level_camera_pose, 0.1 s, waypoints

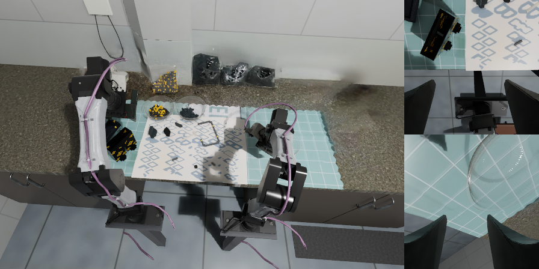R 348 836 466, 21 93 30, 57 -36 74, 50. L -279 635 488, 3 88 47, 100 0 -6, 87. Camera 952, 2 84 55, 100 -2 0
R587709367521593530557464574050 L430659372503588547600500494087

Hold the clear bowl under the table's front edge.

R588710366522593528557464574049
